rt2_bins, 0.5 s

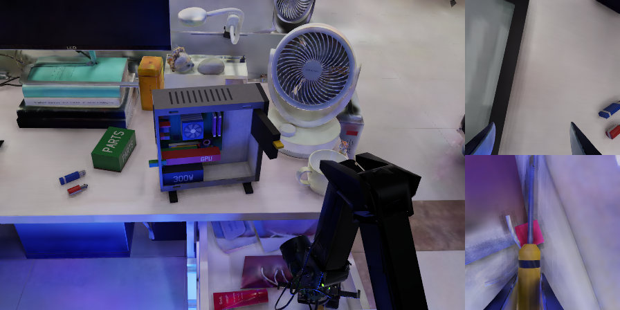R 317 -240 -152, 42 -31 -85, -21 -95 24, 18. L 397 537 83, 53 -14 -83, 34 -87 36, 65. Camera -246 -40 699, 77 4 -64, 9 -99 5

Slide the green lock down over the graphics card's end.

0 128 128 128 128 128 128 255 131 180 127 159 153 108 62
